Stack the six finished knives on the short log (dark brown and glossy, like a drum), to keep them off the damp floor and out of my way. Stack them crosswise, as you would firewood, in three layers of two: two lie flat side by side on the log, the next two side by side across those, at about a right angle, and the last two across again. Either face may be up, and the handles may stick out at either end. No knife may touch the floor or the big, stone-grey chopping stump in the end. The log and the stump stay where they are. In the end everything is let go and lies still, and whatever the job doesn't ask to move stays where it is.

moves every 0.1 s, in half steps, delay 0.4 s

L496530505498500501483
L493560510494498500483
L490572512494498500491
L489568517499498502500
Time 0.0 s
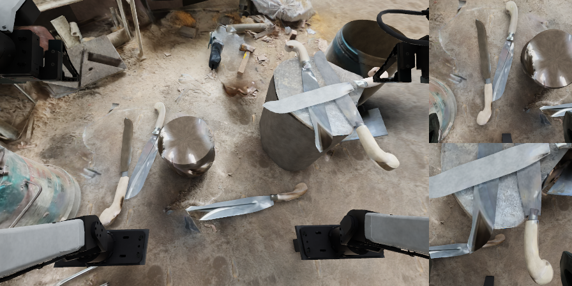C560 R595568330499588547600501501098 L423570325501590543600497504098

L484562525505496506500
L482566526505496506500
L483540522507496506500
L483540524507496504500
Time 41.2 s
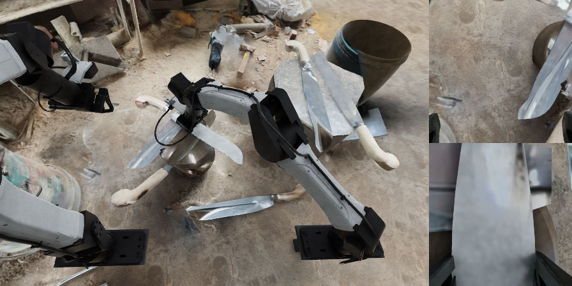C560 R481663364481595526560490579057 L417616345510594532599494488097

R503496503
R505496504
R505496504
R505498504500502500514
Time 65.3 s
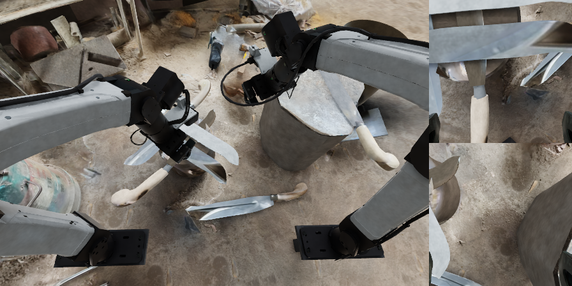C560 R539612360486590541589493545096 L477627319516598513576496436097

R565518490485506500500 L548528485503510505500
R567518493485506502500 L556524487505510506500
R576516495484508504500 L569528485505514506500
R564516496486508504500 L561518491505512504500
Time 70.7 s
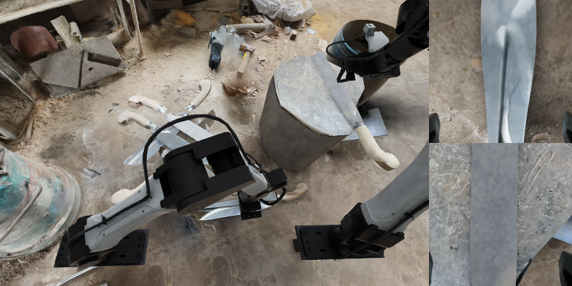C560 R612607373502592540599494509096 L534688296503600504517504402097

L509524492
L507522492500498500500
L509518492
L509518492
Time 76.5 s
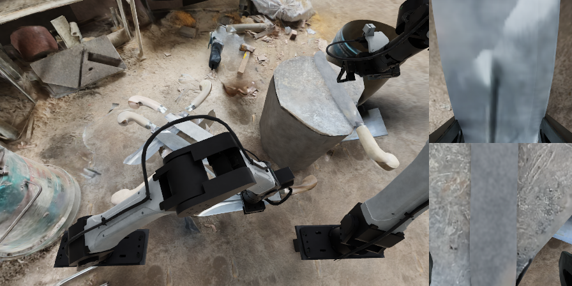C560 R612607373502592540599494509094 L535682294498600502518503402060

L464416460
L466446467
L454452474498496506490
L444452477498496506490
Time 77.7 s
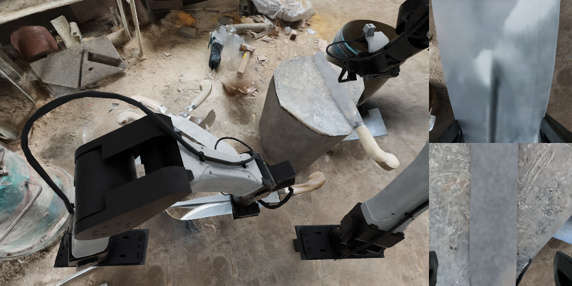C560 R612607373502592540599494509088 L524652286501600503516503401060

L420486539494484505490
L431490528494488507490
L436492527494488505490
L437496529493488504490
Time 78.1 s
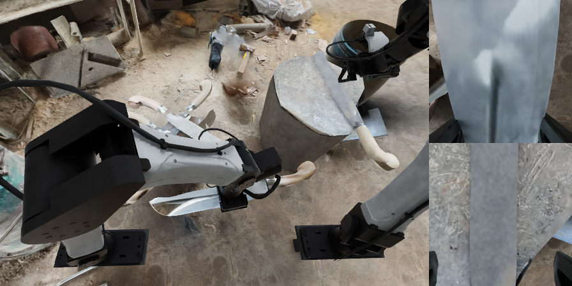C560 R612607373502592540599494509088 L515645290500600503520503402060

L427496537493486504490
L438500528493488504490
L439502530493488504490
L440504533491490503490
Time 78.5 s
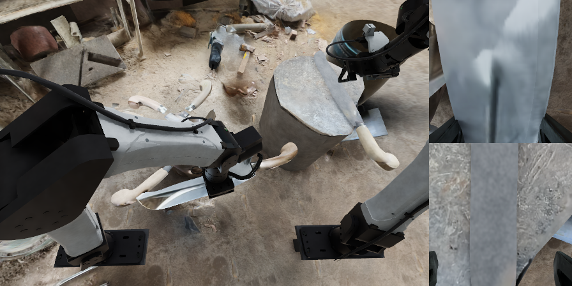C560 R612607373502592540599494509088 L504642298499600503531503405060

L435504543491488503490
L447504532493490502490
L455506539493490502490
L461508547494490500490
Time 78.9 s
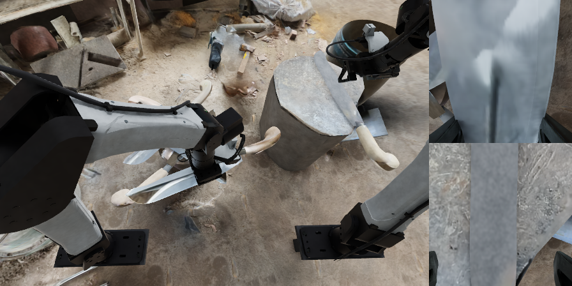C560 R612607373502592540599494509088 L496640305499600502540502408060

L459510561492486500490
L472512552494488500490
L477524556491488502490
L477536556489488503490
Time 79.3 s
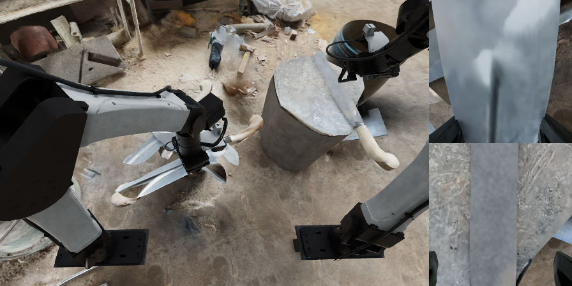C560 R612607373502592540599494509088 L487640313498600499549500413060

L474542565487486502490
L478538552489488503490
R499520502496500501500 L482538553489488501490
R501542504489500503500 L486542554487488500490
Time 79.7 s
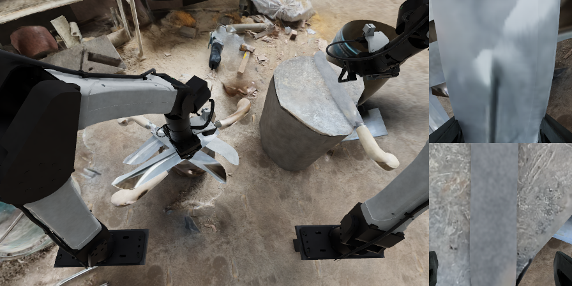C560 R612607373502592540599494509088 L481638323499600500557500418060

R500560506484500506500 L485548566485484500490
R500550506488500505500 L485546550487488500490
R499538502491500503500 L481548549487486500490
R498526499493500502500 L484552547485484500490
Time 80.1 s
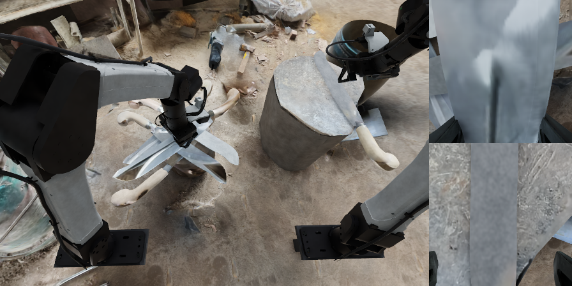C560 R612608373502592540599494509088 L477640333499600498564499423060

R498530499493502504500 L486556556486482498490
R498532499493502504500 L489556545486484498490
R498528499493502502500 L489558524486488498490
R500518500495502503500 L493560508485492500490
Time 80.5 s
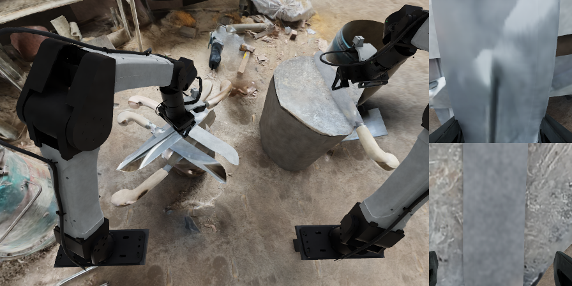C560 R613617374500595532600497509088 L475644345499600497570498429060

R500514500 L498562501486494498490
R499514502 L499562502488496499490
R499512502497502503500 L499558504488496499490
R499512502 L500552506492496498490
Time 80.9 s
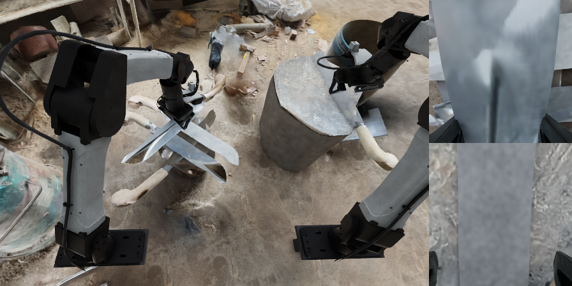C560 R612622374499596528600498509088 L473648355500600496574498433060

R499512502 L500548506492496498490
R499510502498502501500 L500548500492496498490
R498510501 L501552502493496496490
R497514503 L502554501495498496490
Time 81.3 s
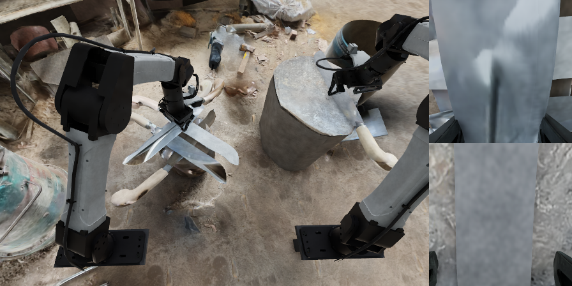C560 R612623373499596527600499509088 L472653356499600494575496434060

R497512503 L503550503495498496490
R497510503 L504544501495498496490
R497510503 L504542499495498496490
R497510503 L504540499495498496490
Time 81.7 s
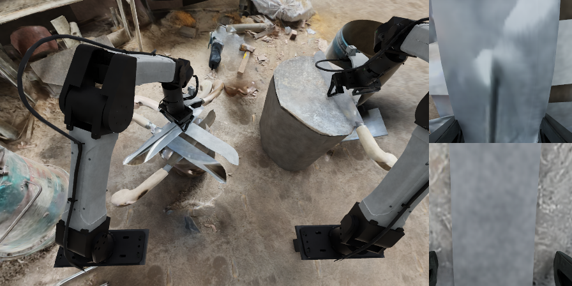C560 R613625373498597526600499509088 L472655356499600493575496434060

R497510503 L502540499495498496490
R497510503 L504538499495498496490
R497510503 L502534499495498496490
R499510504 L502520499
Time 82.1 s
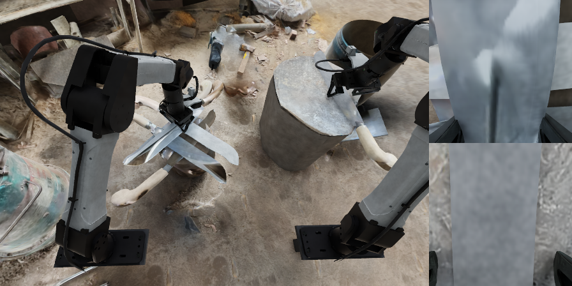C560 R613625373498597526600499509088 L472656356499600493575496434060

R499510504 L503504503
R497510503 L503494505
R497510503 L503494505
R499510504 L501496502
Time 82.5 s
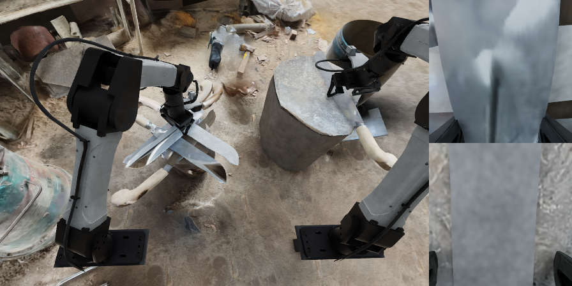C560 R613625373498597526600499509088 L472661356500599490575494435060

R499510502 L500496500
R499510502
R497510503
R499510502
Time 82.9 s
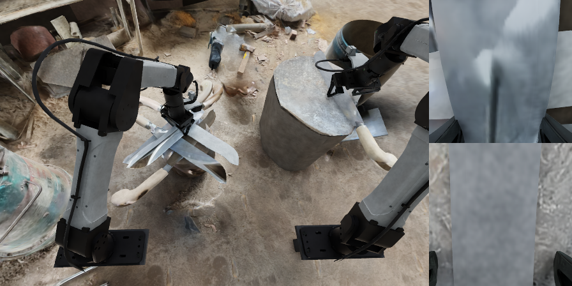C560 R613625373498597526600499509088 L472661356501600490576493435060

R499508502499500504500
R498508501498500508500
R497508503498500508460 L499498498499500502514
R497508503498500506460 L499498498499500502513
R504506501498500501460 L499498498499500502512
R505508497498500499460 L497502491
R505508497498500499460 L495504488
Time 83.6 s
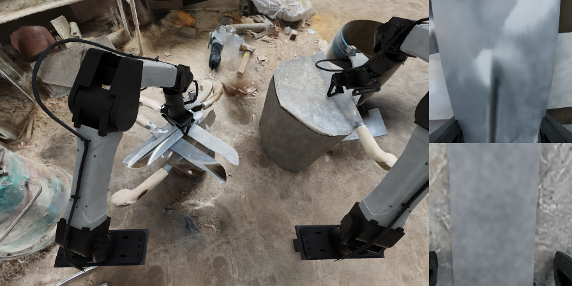C560 R612625373497597526600501509078 L472661357501600491576493435060

R505508497498500499460 L495504488
R505496497 L491474489
R505484497 L485444487498496501500
R505476497 L484426491
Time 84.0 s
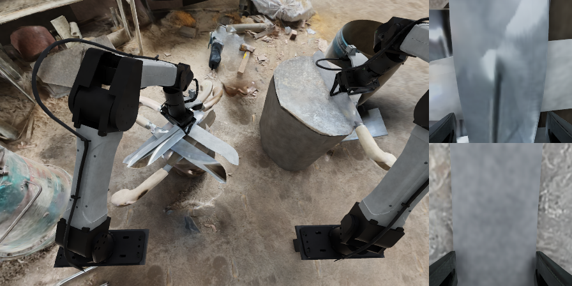C560 R612625374495596526600503509059 L473661358502600492576493435071

R505446497 L452404492502484501500
R505418497 L424398490500474500500
R505392497 L392404483498466501527
R504368495 L379416471495464503527
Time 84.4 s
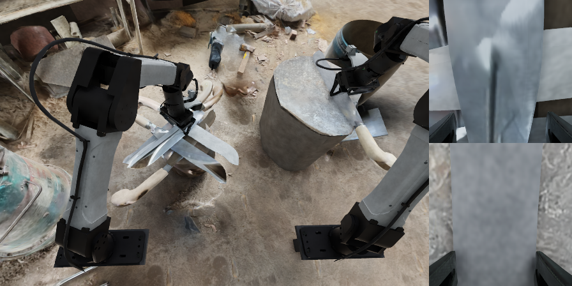C560 R612625374495597525600503509059 L472658356501599490576493435071

R502382494507500498490 L390442462491468502514
R499410489506500500490 L409460463489474501500
R499442483 L420470466491478502500
R497454482 L448482472491484502500
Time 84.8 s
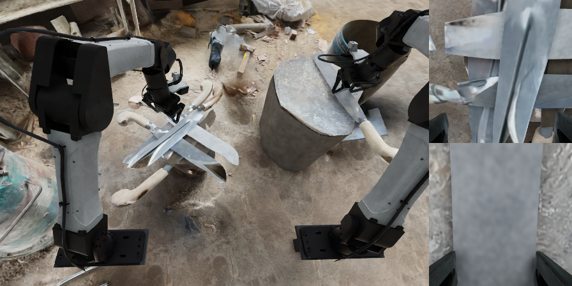C560 R612621375495598521600504509059 L460641358503600495583495445090

R499452489 L445480473494484500500
R501448496511500499490 L438476476494482500500
R502448501513500498490 L426470476496480501500
R501452502513500498490 L439474480496484501500
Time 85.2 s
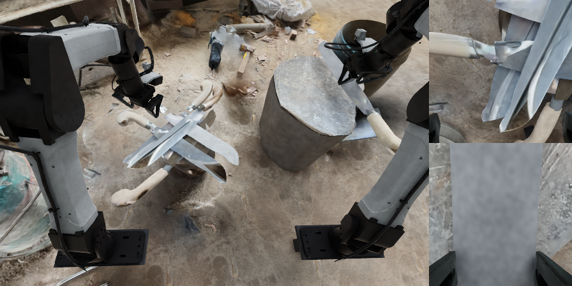C560 R612614375495598521600503508059 L444632355504600494591494459097

R499454502511498497490 L443468481498484499500
R499456502511498497490 L441462483500486500500
R498462501511498499490 L436454485502484501500
R498476501506498500490 L445456490504486501500
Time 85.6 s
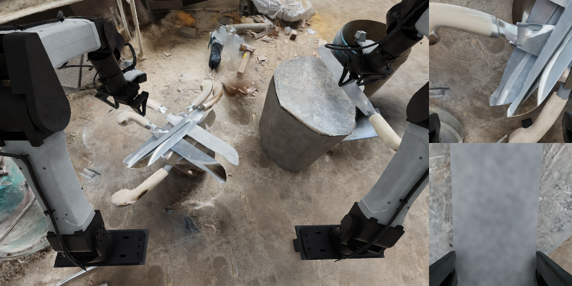C560 R612614374494598519600504508059 L436629353504600492594493467097

R498494501 L452460492504490501500
R498510501 L463466491502492501500
R498516501 L465470492500494500500
R498516501 L467472492502496501500
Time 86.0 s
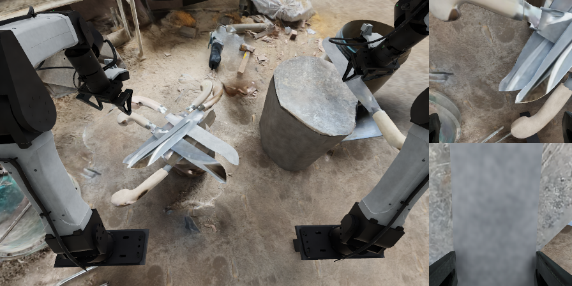C560 R613608374496597524600502508059 L424625350506599491597493479097

R498516501 L471474492502496501500
R499516502 L479478494
R498514501 L482476497502500501500
R498514501 L482476499
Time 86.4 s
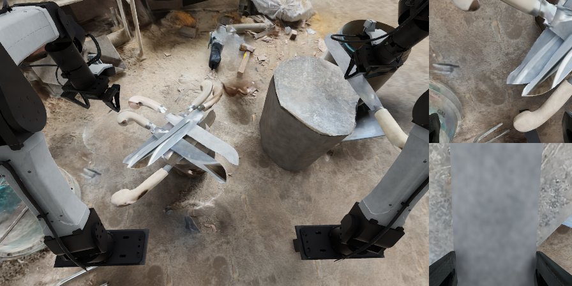C560 R613606374496597526600502508059 L419621349506599492599493485097

R499514502 L482478499504500501500
R499514502 L480482496
R500514500 L486484498
R500514500 L489484501
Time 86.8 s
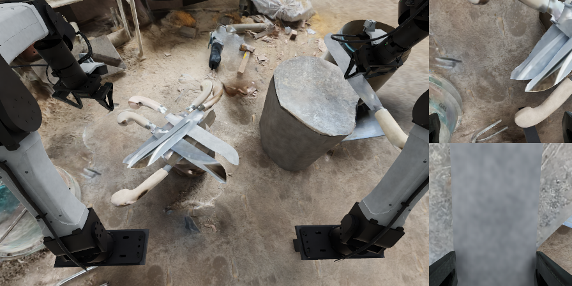C560 R612606374496597526600502508059 L415619347507599491599493489097

R500514500 L495484503
R500512500 L497484503504504501500
R502510501 L497486503
R500506500 L495486503
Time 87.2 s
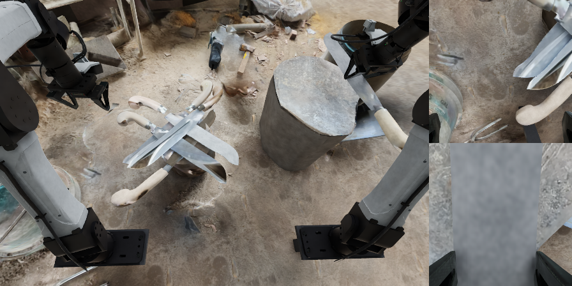C560 R612606374495597526600503509059 L412618346507599491599492491097

L495488503
L498492501
hold
hold
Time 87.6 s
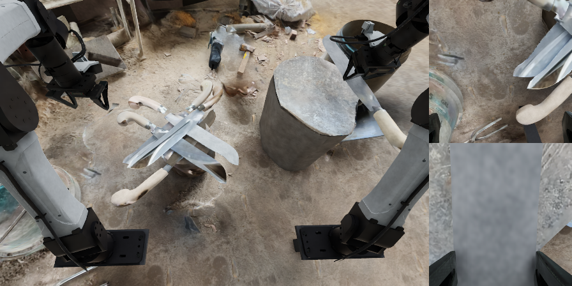C560 R612607374495597524600503509059 L412617347507599491599492491097

hold
hold
R472500496502504499490
R442500491502506499490
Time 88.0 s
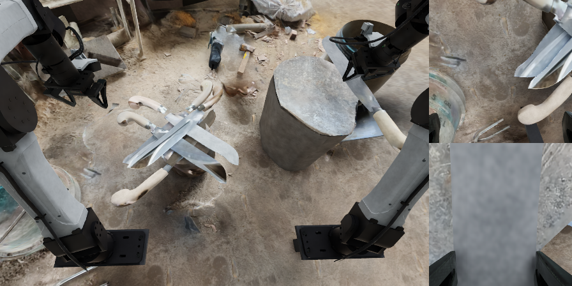C560 R612608374495597524600503509059 L412616347506600493599493489097

R429494487502510499490
R409464490510512495490
R409440496519516491490
R416434494522522490490
R451438498520520489490
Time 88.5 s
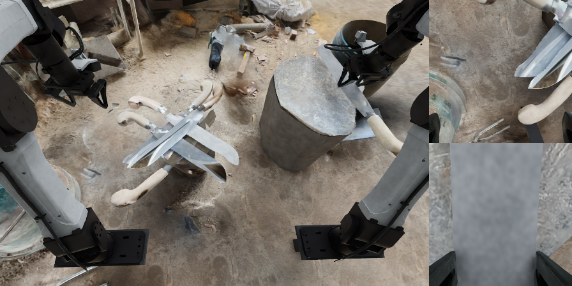C560 R611613372494598521600505507059 L412616347506600493599493489097

R453452497515522490490
R449462495514524489490
R437468488512526489490
R448462491514520489490
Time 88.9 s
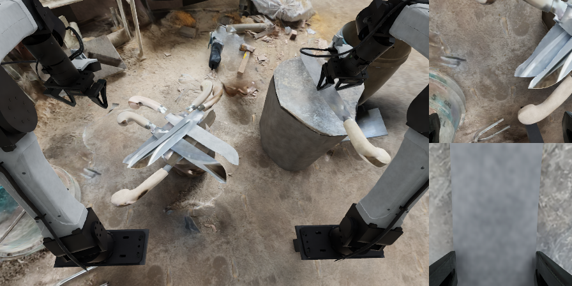C560 R594615369493598519600506506059 L412616347506600493599493489097

R443456494515520490490
R443454496517522491490
R438456492518526489490
R456458493515522490490
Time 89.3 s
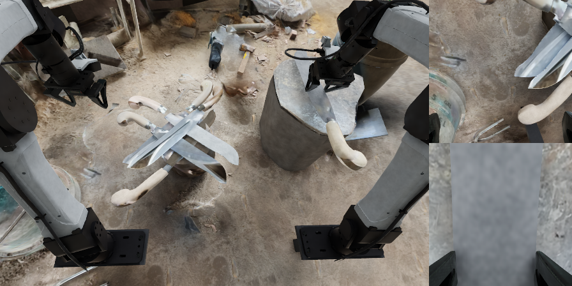C560 R582616367496598520600504499059 L412616347506600493599493489097

R450460492515522490490
R448462491515524490490
R441464487516526488490
R457464491515522490490
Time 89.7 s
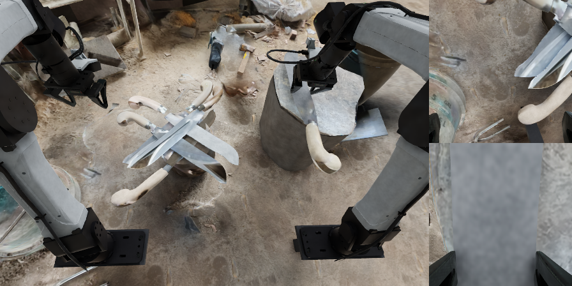C560 R572616366498598521600503494059 L412616347506600493599493489097

R453466488515522490490
R453470488515524490490
R445474488516528488490
R460474493516522488490
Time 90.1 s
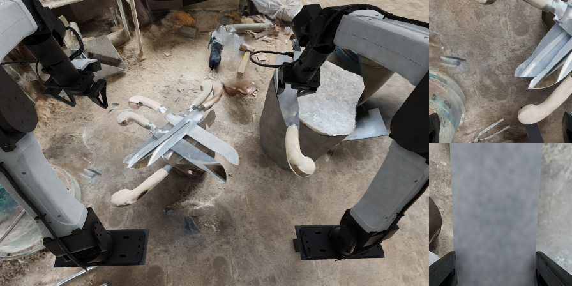C560 R561616363501598521599502488059 L412616347506600493599493489097

R454478493514522489490
R452484492514524487490
R443488494514526487490
R459488498512522487490
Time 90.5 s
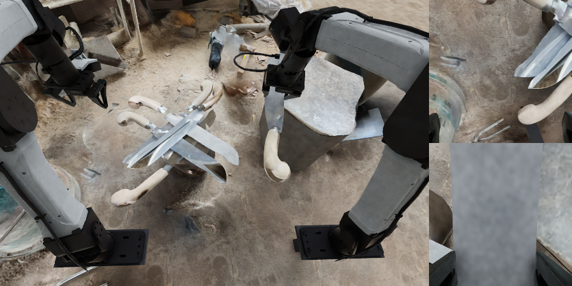C560 R549616360503597522598502482059 L412616347506600493599493489097

R456494495510522486490
R456496493510524486490
R447500491511526484490
R465496492511522484490
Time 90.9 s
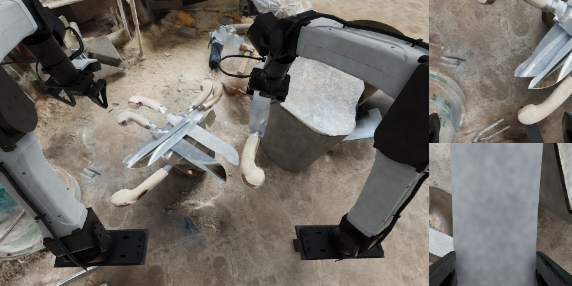C560 R538616356504597524597502476059 L412616347506600493599493489097

R462502489509522484490
R464508487509524484490
R455514489511526483490
R473508492511520483490
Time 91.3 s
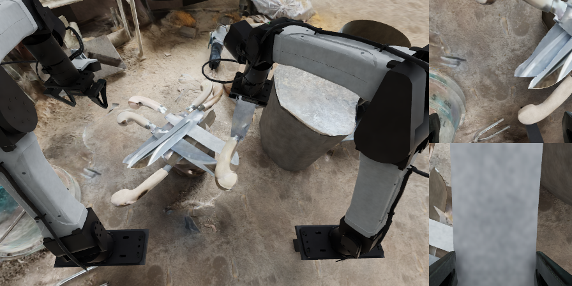C560 R529619355506597525596502470059 L412616347506600493599493489097

R472514490511520483490
R472518490511522483490
R465526492513524483490
R479516494511518483490
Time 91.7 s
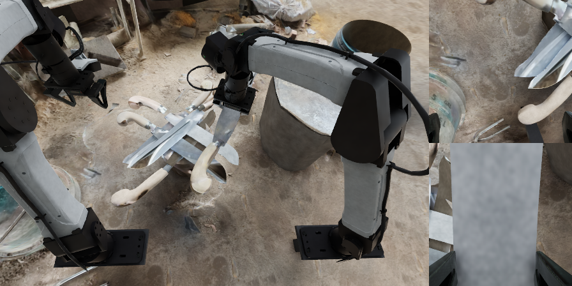C560 R517624351508597524593501464059 L412616347506600493599493489097

R480524490511518483490
R479528494511520483490
R473538494514522481490
R487526494514518481490
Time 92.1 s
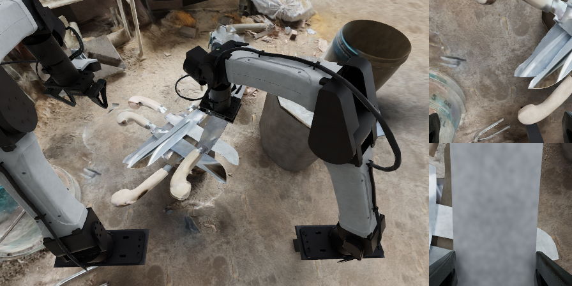C560 R508631348510597523590500457059 L412616347506600493599493489097

R489532488512516481490
R488534492512518481490
R482540499514520481490
R492532498514516481490
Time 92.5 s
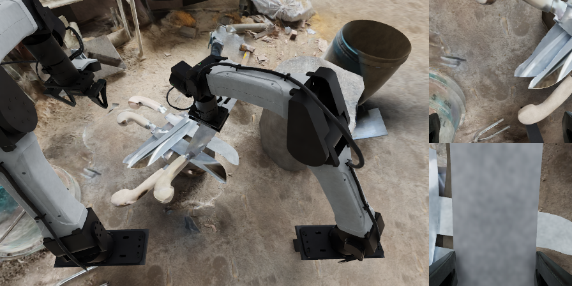C560 R501637347512597522588500452059 L412616347506600493599493489097

R509528492513512479490
R516518496512510481490
R515516505514508481490
R514518508514506481490
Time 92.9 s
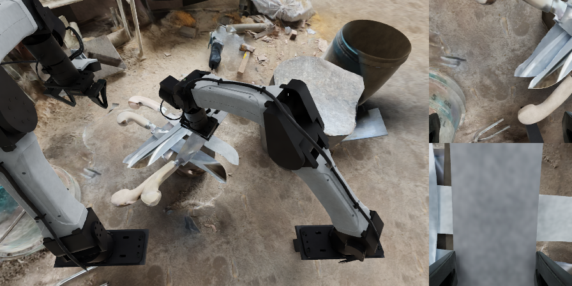C560 R494648344514597521584499446059 L412616347506600493599493489097

R510514507513506483490
R510504509515504484490
R510496509515502486490
R510494509517502486490
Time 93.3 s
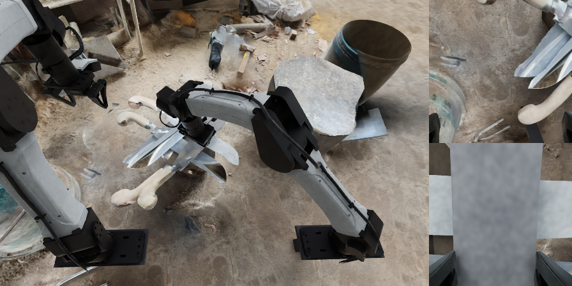C560 R493653342517597519582497443059 L412616347506600493599493489097

R512498510515502486490
R515504506515502484490
R517506505514502481490
R520502504512502481490
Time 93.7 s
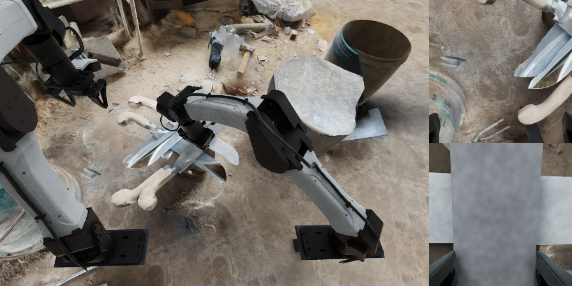C560 R493658342518597519581496442059 L412616347506600493599493489097

R522498502512502481490
R522492504514500481490
R519486506513500483490
R521486506513500483490
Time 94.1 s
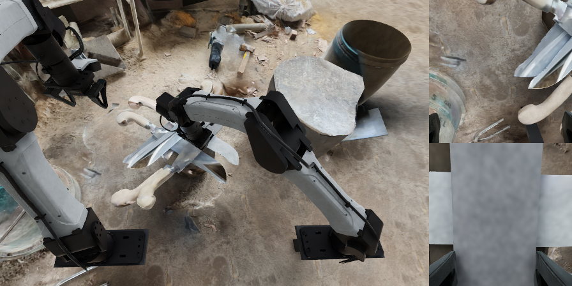C560 R491659342516597520581498442059 L412616347506600493599493489097

R519486506511500483490
R521488506509502484490
R521490506508502488490
R519494506505502489490
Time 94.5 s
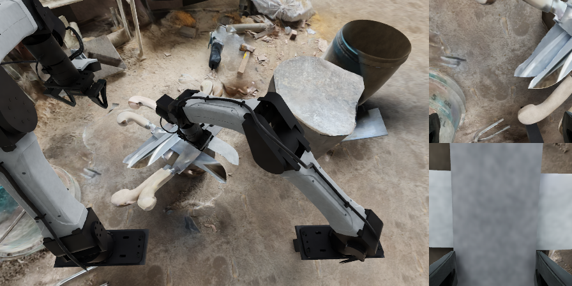C560 R492660342517596521581498442059 L412616347506600493599493489097

R516498503502500492490
R513500500
R506502500
hold
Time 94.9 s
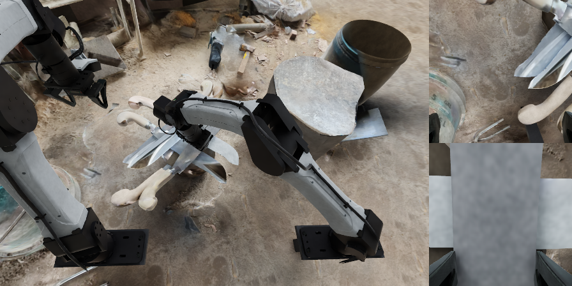C560 R492659343521595525581497441059 L412616347506600493599493489097

hold
R502508499
R502514499
R502514499498500499514
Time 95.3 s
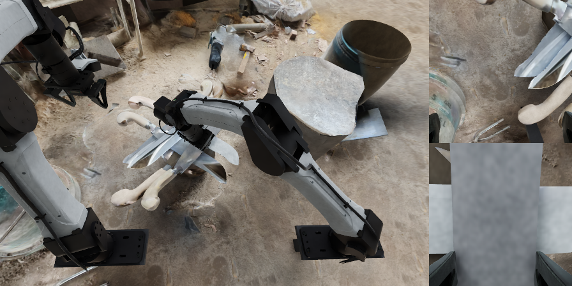C560 R494658343524594526581495441059 L412616347506600493599493489097

R502512499498500499513
R500512500500500500511
R499512498
R495514494
R496514493494500505500
R503474490494500505500
